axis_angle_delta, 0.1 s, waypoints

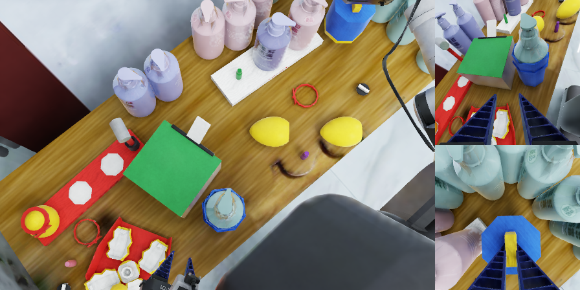R 351 -611 173, 26 -26 -93, -70 -71 0, 16. L 195 80 201, 48 -66 -57, -87 -41 -26, 36. Camera 173 -1 1135, 15 -14 -98, -68 -73 0

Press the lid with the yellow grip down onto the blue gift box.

right position: -3.0 3.9 3.6; rotation: -0.13 0.25 0.96 13.9; gripper: 0.0
left position: 0.1 0.0 0.0; rotation: -0.02 0.76 0.65 0.1; gripper: 3.6
